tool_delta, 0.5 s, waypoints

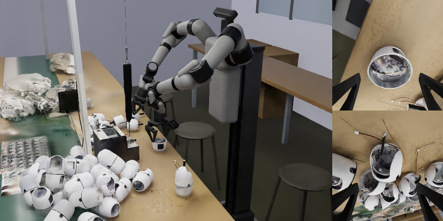R -170 750 2036, -37 91 -17, -2 -19 -98, 89. L -33 789 1778, -1 100 0, -66 0 -75, 89. Camera 857, 0 34 94, 100 0 0

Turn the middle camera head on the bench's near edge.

R500500500500500500501 L501501524499500499501
